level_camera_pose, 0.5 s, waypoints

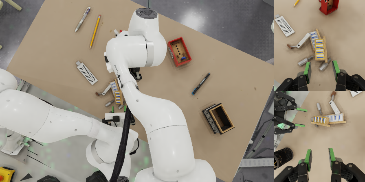R -27 1017 188, -16 90 -42, -27 36 89, 35. L -82 1120 61, -5 64 77, 100 -4 9, 45. Camera 1181, 0 99 13, 100 0 0
R493754297484590458473536589035 L480780265495564577600496509045

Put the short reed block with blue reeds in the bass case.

R493754297484590458473536589036 L479788275495564577600496509044
